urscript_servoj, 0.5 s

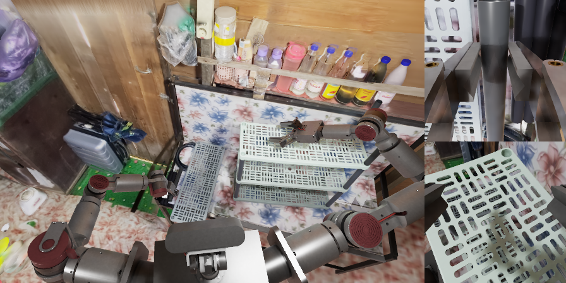R joints 18 3 7 -108 111 59 -9, 459 -321 570, 52 59 -62, 75 -66 0, 82. L joints 18 78 25 -66 -77 49 119, 436 196 71, 13 -5 -99, 33 94 0, 23. Camera -126 -17 1407, 56 -4 -83, -10 -100 -2
servoj([0.3212, 0.0453, 0.1153, -1.8796, 1.9288, 1.0368, -0.1634]) # right
rq_move(1) # right
servoj([0.3119, 1.3527, 0.4310, -1.1567, -1.3372, 0.8500, 2.0830]) # left
rq_move(185) # left

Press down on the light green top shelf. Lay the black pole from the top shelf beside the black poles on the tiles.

servoj([0.3497, 1.3952, 0.4498, -1.0682, -1.3534, 0.8208, 2.1096]) # left
rq_move(223) # left
